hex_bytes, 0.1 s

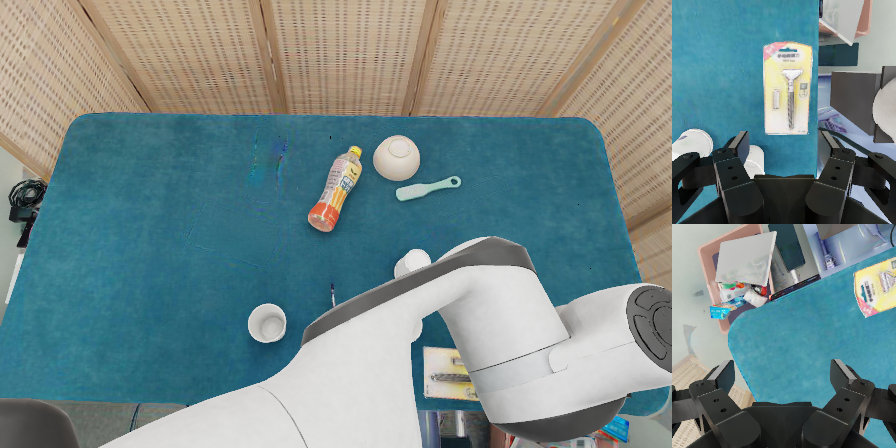R 527 643 17, 0 100 0, -91 0 41, 85. L 248 643 44, -1 100 -1, -6 -1 -100, 62. Camera 867, -1 92 39, 100 1 0

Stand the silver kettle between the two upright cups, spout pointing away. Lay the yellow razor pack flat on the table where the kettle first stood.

80080080080080080000080080080080080080044B
